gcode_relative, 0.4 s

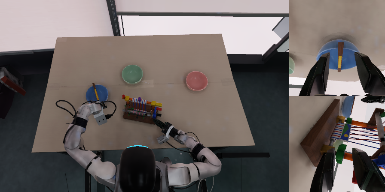R 273 -73 69, 58 78 -23, 1 28 96, 24. L 353 232 99, 35 13 -93, -33 95 0, 37. Camera -1 -8 1077, 39 -1 -92, -1 -100 0

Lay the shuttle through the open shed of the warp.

T2 G91 G1 X7.8 Y2.5 Z-20.0 A0.0 B0.2 C-0.1 S23.9
